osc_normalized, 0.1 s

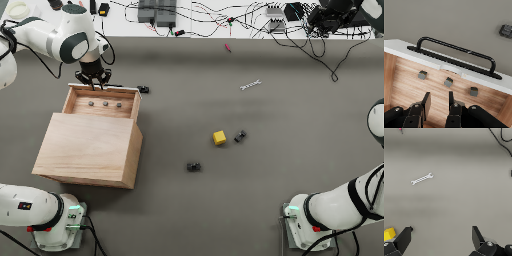R 611 -509 429, -3 3 -100, 4 -100 -3, 89. L 490 379 237, -15 14 -98, 21 -96 -17, 31. Camera -54 -17 1074, 39 -1 -92, 0 -100 1

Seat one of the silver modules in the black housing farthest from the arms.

[0.000, 0.000, 0.000, 0.000, 0.000, 0.000, -1.00, -0.027, 0.001, -0.034, -0.036, -0.024, -0.106, 0.30]
